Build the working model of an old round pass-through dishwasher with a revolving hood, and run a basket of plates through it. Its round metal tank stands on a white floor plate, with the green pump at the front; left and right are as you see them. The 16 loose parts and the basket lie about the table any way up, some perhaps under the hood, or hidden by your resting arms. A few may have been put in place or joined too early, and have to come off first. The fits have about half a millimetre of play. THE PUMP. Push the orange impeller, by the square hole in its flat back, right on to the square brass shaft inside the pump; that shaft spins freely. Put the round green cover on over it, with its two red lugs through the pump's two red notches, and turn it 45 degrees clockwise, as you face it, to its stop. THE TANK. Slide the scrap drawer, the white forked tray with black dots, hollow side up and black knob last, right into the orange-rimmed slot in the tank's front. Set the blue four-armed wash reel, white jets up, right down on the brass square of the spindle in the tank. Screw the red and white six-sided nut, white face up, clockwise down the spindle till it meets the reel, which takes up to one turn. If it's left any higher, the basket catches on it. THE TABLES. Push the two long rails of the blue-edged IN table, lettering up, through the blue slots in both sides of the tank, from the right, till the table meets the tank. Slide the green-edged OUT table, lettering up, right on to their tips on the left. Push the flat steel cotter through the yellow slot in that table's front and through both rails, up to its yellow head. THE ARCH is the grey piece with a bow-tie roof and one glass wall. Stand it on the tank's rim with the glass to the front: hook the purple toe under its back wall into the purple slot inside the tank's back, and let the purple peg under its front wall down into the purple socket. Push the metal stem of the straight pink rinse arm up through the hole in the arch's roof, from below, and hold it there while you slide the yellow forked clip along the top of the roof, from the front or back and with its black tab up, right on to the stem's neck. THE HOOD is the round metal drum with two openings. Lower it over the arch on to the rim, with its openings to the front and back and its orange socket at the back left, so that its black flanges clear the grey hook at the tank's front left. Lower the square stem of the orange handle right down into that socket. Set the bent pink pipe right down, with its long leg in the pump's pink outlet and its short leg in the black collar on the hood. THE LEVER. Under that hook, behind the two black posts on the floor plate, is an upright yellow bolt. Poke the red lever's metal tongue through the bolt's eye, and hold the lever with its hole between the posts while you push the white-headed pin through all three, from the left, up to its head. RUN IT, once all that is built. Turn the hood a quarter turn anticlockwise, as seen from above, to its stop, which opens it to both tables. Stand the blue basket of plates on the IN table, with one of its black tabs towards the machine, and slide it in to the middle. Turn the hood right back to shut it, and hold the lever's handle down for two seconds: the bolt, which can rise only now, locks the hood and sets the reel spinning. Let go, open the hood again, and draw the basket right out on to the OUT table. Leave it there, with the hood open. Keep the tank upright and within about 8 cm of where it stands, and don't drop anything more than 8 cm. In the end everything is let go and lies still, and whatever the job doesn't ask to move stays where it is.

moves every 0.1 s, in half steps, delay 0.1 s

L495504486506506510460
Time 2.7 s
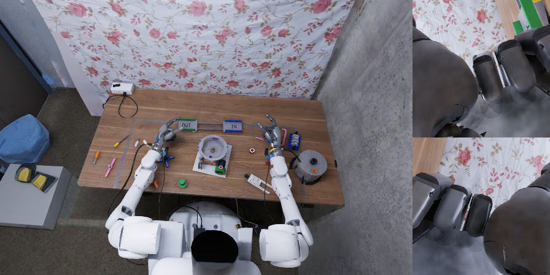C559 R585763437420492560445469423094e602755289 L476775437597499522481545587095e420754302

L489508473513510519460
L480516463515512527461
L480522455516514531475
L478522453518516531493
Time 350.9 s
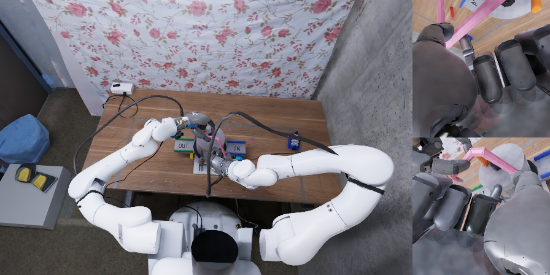C559 R527732372525537590593466488022e611633311 L515729390531593480540506592010e398713325

R526496503479520527500 L522522505513532513493
R526496503479520527500e558552461 L522522505513532511493
R528498501477520525500 L520522507513530511493
R526496501477518525500 L520522505513530513493
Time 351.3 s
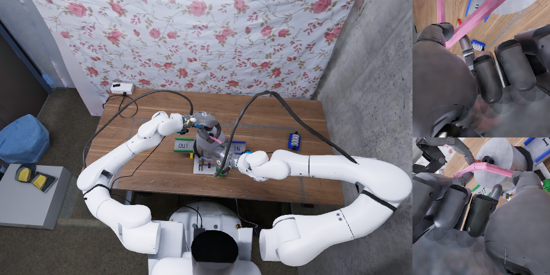C559 R532732372527556578596482479022e622642303 L519734390518597484559502580010e404714332

R526496503479518525500 L522520505515532513493
R526498503479520525500 L524520505515532513493
R524502501477520525500 L522522505513530513493
R520504499475520525500 L522524505513530511493
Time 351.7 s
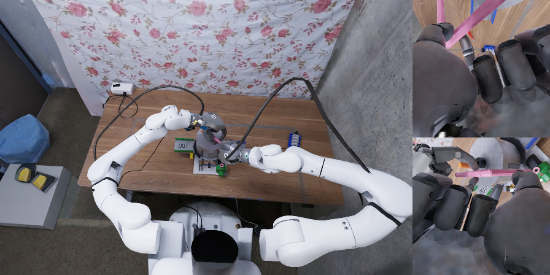C559 R536731371525572565595495469022e630651296 L523739390506599491576501565010e411713339

R518506501475522523500 L522528505513530511493
R516510501477522523500 L514540505508518508493
R516512501477522521500 L506548504504508504493
R514518497473522521500 L500534502
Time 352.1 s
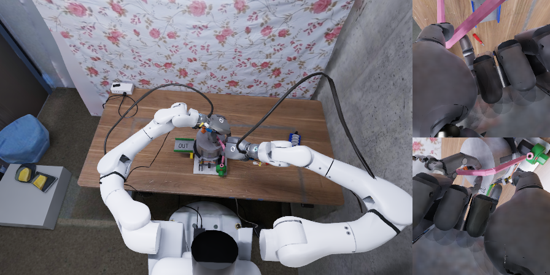C559 R539733370520586547589504455022e633659292 L526745391499600499586502551010e418713345

R512518499473520519500 L500516498
R508524500473522519500 L502502502
R506526500473522519500
R506528498473522517500
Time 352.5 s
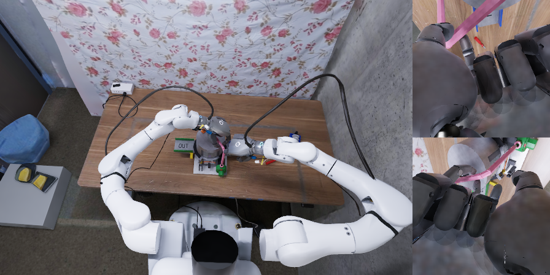C559 R540736370512596527581507441022e635664291 L526748391498600499586502550010e419714344

R504530500473522517500
R504530498473522517500
R504532498471524517500
R504532498471524517500
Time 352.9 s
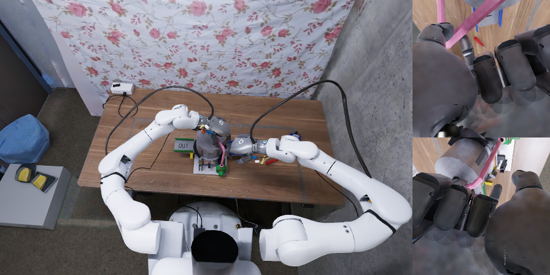C559 R540741369501600507570504428022e635667293 L526748391498600499586502550010e419714344

R504532498471522517500
R504530498473522517500
R504532498473522515500
R502532496471522517500
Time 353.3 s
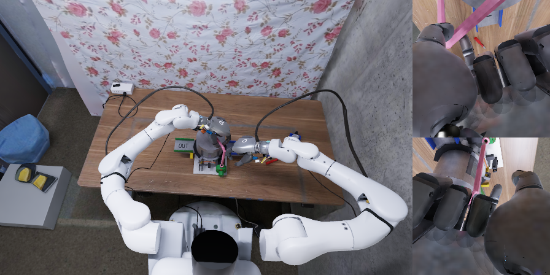C559 R540746369488598487557497418022e635670294 L526749391498600499586502550010e419714344

R504532498471522517500
R506532498473522515500
R504532498473522515500
R502532496471522517500
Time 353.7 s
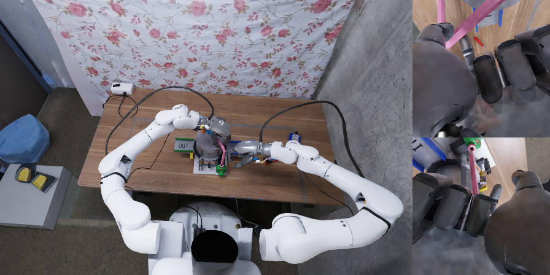C559 R540751368473592471545486412022e635673295 L526748391498600499586502550010e419714344

R504532496471522517500
R506530500473522517500
R506528502473522517500
R506524504473522515500
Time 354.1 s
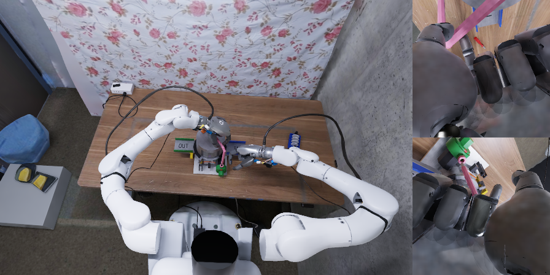C559 R540756368455580459534473410022e636676296 L526748391498600499586502550010e419714345

R506518506473522515500
R511512512473524515500
R513510515473524515500
R515502523475524515500
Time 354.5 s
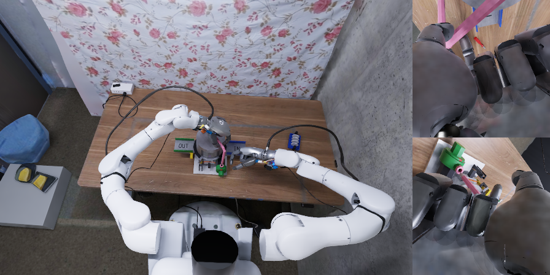C559 R541758370439564454523459412022e636679297 L526748391498600499586502550010e419714345

R515498527475524515500
R518488533475526513500
R522484537475526513500e502508490
R522476541477526513500
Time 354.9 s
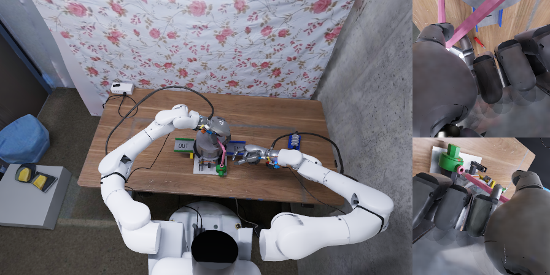C559 R544757375424548455513444418022e636680297 L526748391498600499586502550010e419714345

R522474543477526513500
R520474543477526515500
R520474543479524513500
R513486525488514507500
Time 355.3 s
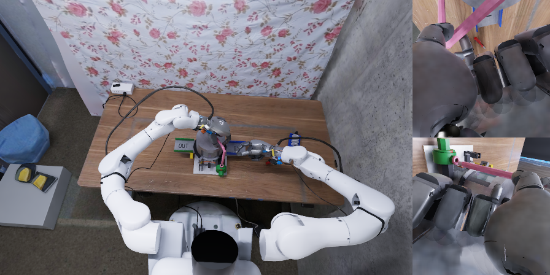C559 R548751384412531464505431428022e636680296 L526748391498600499586502550010e419714345

R511486521490512506500
R511484525486516509500
R513484525488514507500
R511486520490510504500
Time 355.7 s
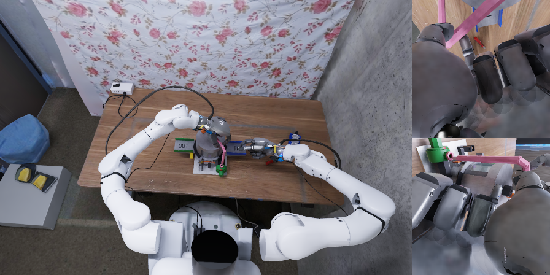C559 R550749388408524470503425434022e636680296 L526748391498600499586502550010e419714345

R509490518492510504500
R507492516494508504500
R507492514494508504500
R507492514494508502500
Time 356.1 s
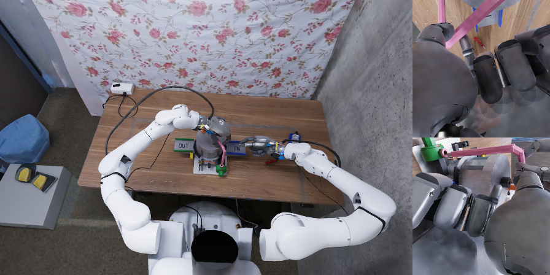C559 R552747392405518475501421439022e636679296 L526748391498600499586502550010e419714345

R507492514494508502500
R504492510496504502500
R502496504e498490506
hold
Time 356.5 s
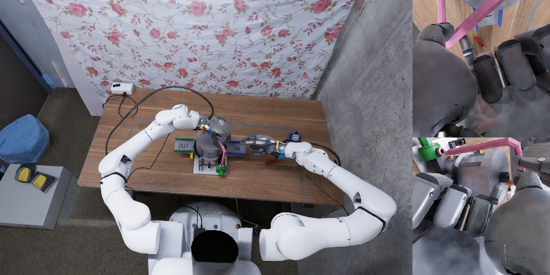C559 R552746393404515479500419441022e636679296 L526748391498600499586502550010e419714345

hold
hold
hold
hold
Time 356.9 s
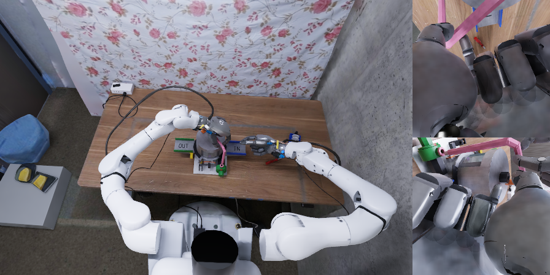C559 R553745394404515479500419442022e636678296 L526748391498600499586502550010e419714345

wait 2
L500506498498502502493
L500512496496504502493
L500510496
L498506500
L498506500
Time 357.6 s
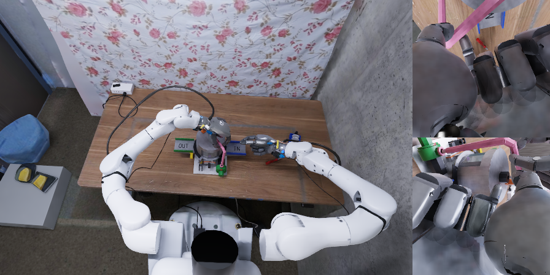C559 R553745394404515479500419442022e636678296 L526750391497600497587504549010e420714345

L500508498
L500508498
L500510496
L500512496
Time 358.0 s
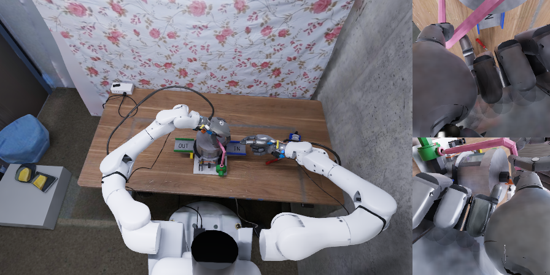C559 R553745394404515479500419442022e636678296 L526750391497600498587504549010e420714345

L498516496
L498518496
L498518496
L496518496
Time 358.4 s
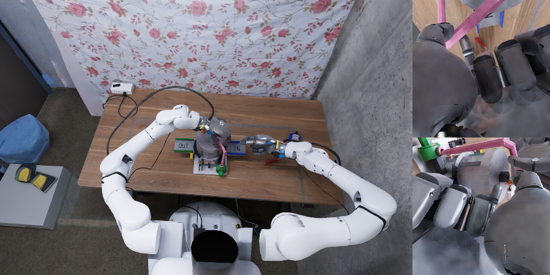C559 R553745394404515479500419442022e636678296 L527750391498600498587502549009e420714345

L496516496
L496516494
L496518494
L496518494
L496516494
L496516494
L496518494
L496518494
L496516494
L496516494
L496518494
L494504494
L492492494
L494494494
L498494498
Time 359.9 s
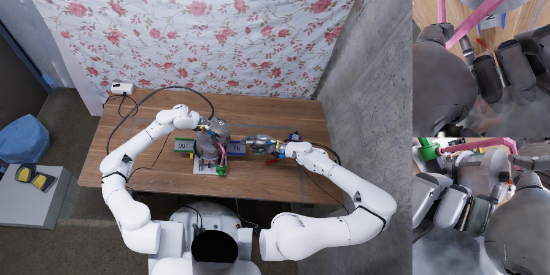C559 R553745394404515479500419442022e636678296 L526750391497600497587504549009e420714345

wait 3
L500502500
L502504502500502498493
L502506502
L502510500
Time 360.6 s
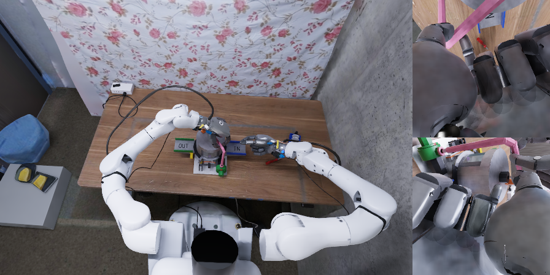C559 R553745394404515479500419442022e636678296 L526750391498600497587503548009e420714345

L502512498
L502512496
L500512498
L500514498
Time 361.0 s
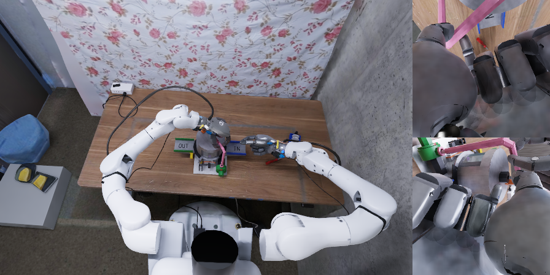C559 R553745394404515479500419442022e636678296 L526751391498600498588503548009e420714345

L500514498
L500516498
L500510498
L500508498
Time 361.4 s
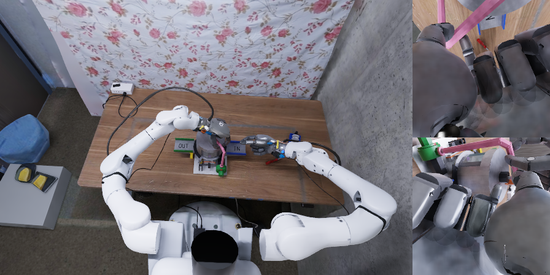C559 R553745394404515479500419442022e636678296 L526752391498600498588503548009e420715345

L500506498
L500504498
L500504498
L500504498
L500504498
L500504498
L500504498
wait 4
L500502500
L500504502
L500506502
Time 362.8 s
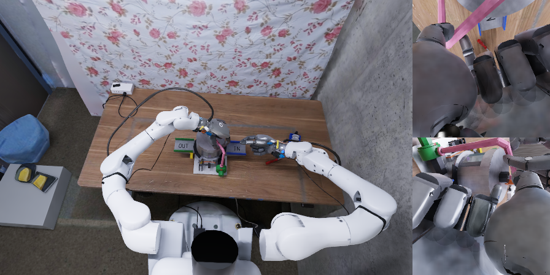C559 R553745394404515479500419442022e636678296 L526753391498600497588503548009e420715345

L500506500
L500506500
L500506500
L500504500
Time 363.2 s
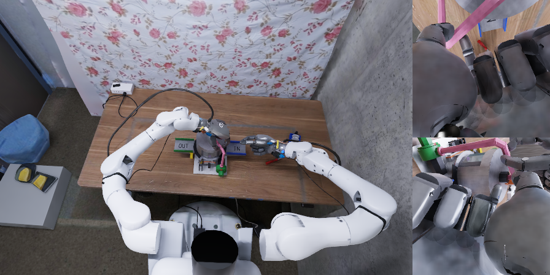C559 R553745394404515479500419442022e636678296 L526754391498600497588503548009e420716344

L500504500
L498504500
L498504500
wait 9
L498502500500500502519
L498504500500500502519
L500502500500500502511
L502494502
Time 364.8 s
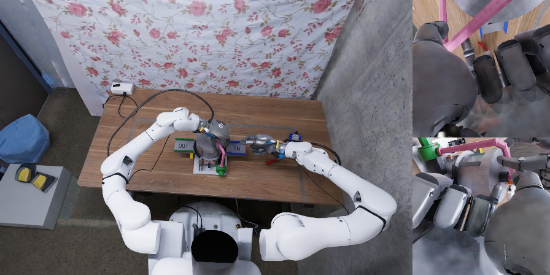C559 R553745394404515479500419442022e636678297 L526756391497600497588504548022e420716344

L502492504
L502492504
L504492502
R512512499508494494500 L504468502
R524526499513488485500 L504446502
R532536498515486481500 L506422506
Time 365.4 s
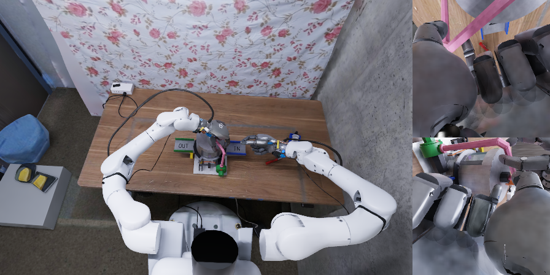C559 R554746394405520476499421438022e636677297 L526754390496600496588505548022e420715345

R532538496517484481500 L504412508
R526530497513488487500 L504428508
R528534497513488485500 L506430506
R534542496519484479500 L504426502
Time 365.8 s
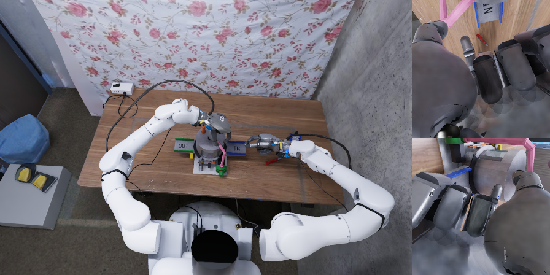C559 R560752393411534470497430429022e635677299 L526742391496600496587505548022e420710347

R540544496521482477500 L506444504
R540546496521480477500 L504472504
R540546496521480477500 L502488500
R540544496521482477500 L502490500
